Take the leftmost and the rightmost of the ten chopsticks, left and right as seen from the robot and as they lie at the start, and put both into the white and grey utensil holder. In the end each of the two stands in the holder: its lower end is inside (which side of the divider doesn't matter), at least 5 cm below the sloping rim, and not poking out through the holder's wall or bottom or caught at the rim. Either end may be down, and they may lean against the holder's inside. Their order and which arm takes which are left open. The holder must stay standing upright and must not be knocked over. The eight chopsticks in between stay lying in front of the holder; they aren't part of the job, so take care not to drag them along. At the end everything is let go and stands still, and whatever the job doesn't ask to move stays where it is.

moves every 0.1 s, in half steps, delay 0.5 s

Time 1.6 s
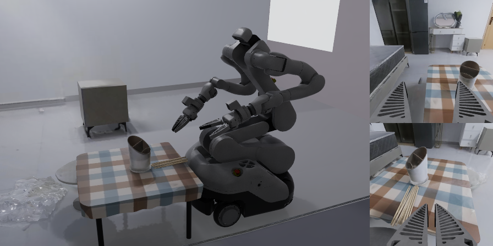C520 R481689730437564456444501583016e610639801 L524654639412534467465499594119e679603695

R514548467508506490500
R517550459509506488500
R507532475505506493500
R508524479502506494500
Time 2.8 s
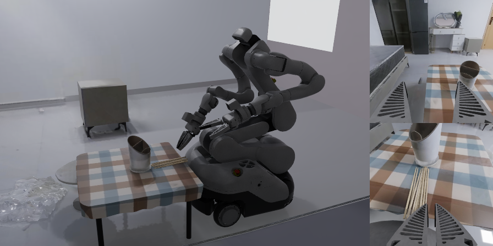C520 R489711714448579469451502587016e604644780 L524654639412534467465499594119e679603695

R503506492501504498500
R504508495
R504506495
hold
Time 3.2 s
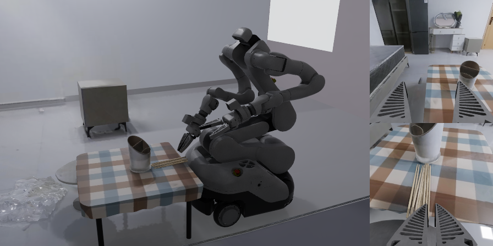C520 R491714712449581470452502588016e604644776 L524654639412534467465499594119e679603695

hold
hold
hold
hold
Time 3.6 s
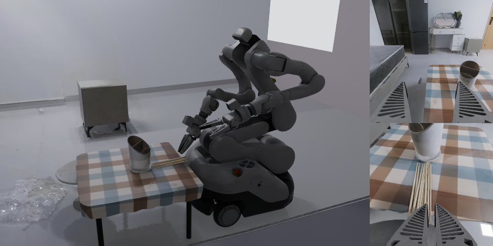C520 R491716711449581471454502589016e605643774 L524654639412534467465499594119e679603695

hold
R479514499
R458526499
R461520501
R485512494
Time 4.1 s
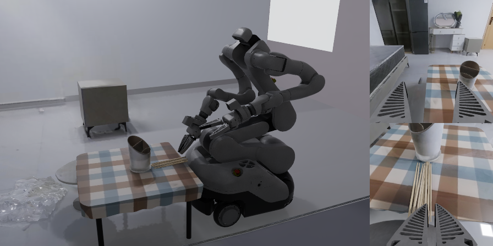C520 R491716711449581471454502589016e604643774 L524654639412534467465499594119e679603695

R495510496
R496510499
R498508499
R499506502
R499504508
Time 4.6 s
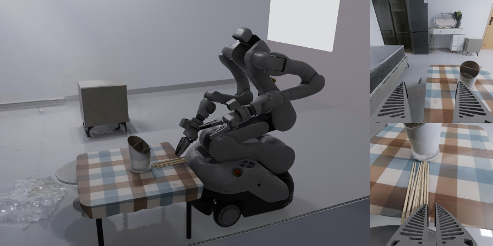C520 R486720711449581472454501589016e601645773 L524654639412534467465499594119e679603695

R501504515
R498504518
R495504519
R495504519
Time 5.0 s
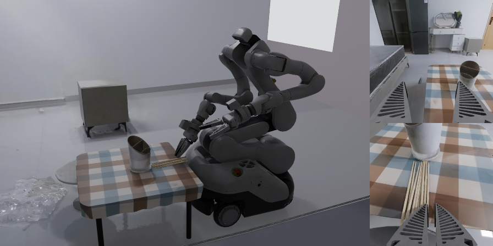C520 R486721710449581472454501589016e601645773 L524654639412534467465499594119e679603695

R497504520
R497504520e490508516
R495504519e488508515
R495498519
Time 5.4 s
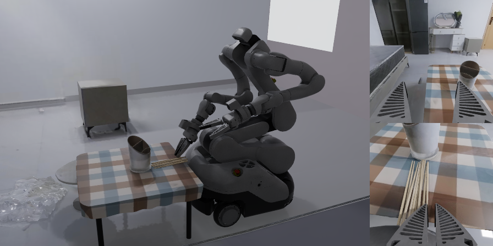C520 R485721713449581471453502588016e601645775 L524654639412534467465499594119e679603695

R494492517
R496492500
R492492488
R494492483
